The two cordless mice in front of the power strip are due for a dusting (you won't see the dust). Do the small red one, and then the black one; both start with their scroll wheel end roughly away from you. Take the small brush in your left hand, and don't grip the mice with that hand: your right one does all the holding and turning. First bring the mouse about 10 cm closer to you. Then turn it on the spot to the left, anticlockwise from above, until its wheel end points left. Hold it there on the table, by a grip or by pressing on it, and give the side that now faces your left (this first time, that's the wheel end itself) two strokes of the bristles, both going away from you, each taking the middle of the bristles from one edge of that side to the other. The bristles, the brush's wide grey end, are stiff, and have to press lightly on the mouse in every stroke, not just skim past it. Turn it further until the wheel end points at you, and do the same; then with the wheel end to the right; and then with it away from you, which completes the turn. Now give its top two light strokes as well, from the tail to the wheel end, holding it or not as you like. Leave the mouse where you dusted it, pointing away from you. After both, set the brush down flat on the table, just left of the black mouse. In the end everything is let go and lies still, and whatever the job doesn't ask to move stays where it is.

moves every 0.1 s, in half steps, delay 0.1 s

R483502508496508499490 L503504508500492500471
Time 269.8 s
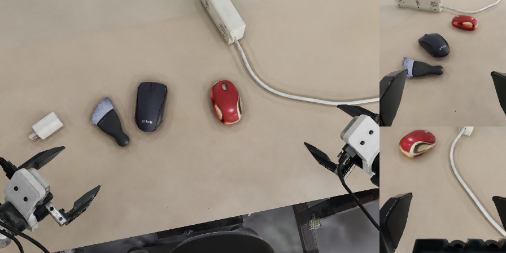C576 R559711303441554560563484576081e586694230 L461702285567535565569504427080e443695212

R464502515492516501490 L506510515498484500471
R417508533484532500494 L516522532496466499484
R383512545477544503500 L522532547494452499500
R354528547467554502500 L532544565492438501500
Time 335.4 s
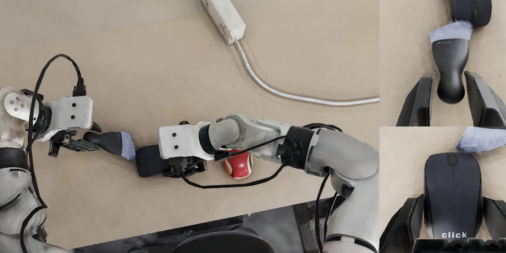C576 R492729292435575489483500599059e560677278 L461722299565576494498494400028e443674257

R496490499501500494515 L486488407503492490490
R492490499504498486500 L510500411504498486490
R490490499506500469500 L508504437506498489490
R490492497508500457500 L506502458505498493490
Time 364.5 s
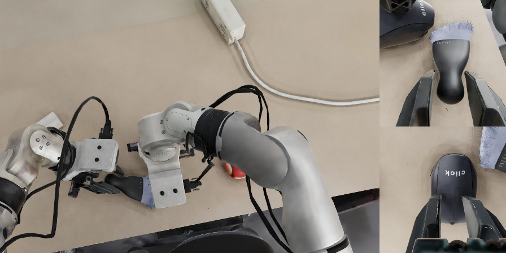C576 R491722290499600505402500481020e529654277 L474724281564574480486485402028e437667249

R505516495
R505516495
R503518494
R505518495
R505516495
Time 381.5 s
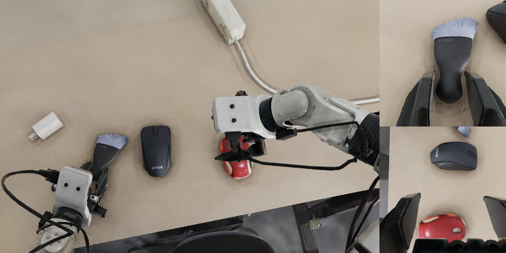C576 R513702296437577492488500599063e575652270 L462730290526553581595503468028e432667232

L508506487
L510506487
L510506487
L510506485
L510504489
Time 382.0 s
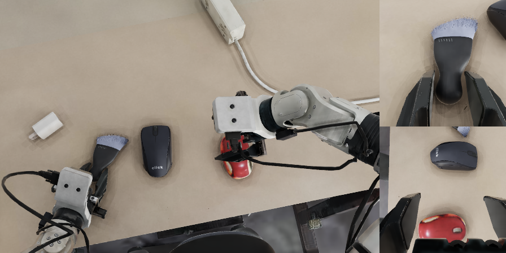C576 R513702296437577492488500599063e575652270 L462730289526553581594503467028e432668232

L507502493
L503502496
L501502496
hold
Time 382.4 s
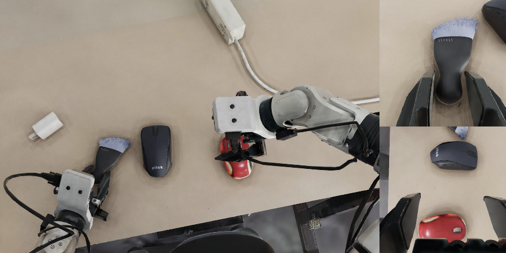C576 R513702296437577492488500599063e575652270 L463730289527553580594503467028e432668232

hold
L498502498500500500520
L498502498500500500520
L498502500500500500516
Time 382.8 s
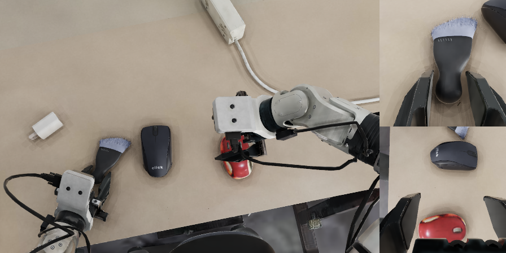C576 R513702296437577492488500599063e575652270 L463731288527554580594502467045e432668232

L497498504
L499498504
hold
hold
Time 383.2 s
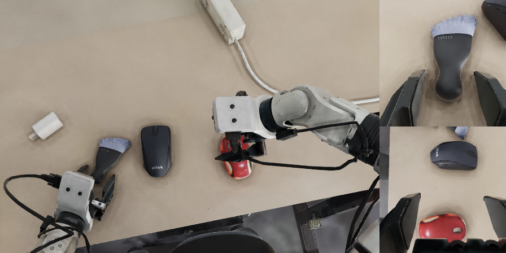C576 R513702296437577492488500599063e575652270 L463731288527554580594502466047e432667231

L500484502
L496472499
L487450488
L479436479
L470432470
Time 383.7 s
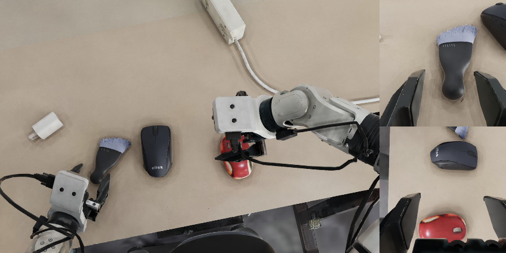C576 R513702296437577492488500599063e575652270 L459723286526554580594505467047e433660227

L470436466
L475454473
L483474478
L494490487
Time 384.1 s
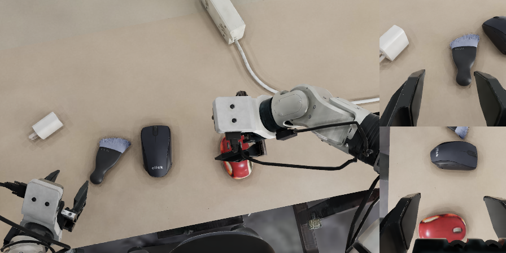C576 R513702296437577492488500599063e575652270 L454713282528553580594504465047e435650221

L495498491
L499504496
L497504496
L497504496
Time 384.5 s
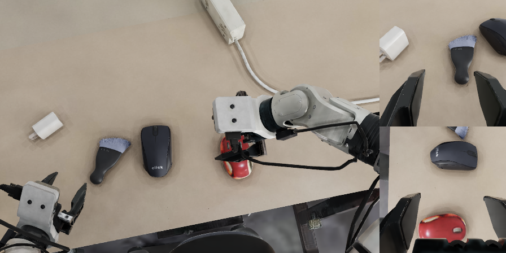C576 R513702296437577492488500599063e575652270 L454713281528553580594503465047e436648220

L497504496
L498502498
hold
hold
hold
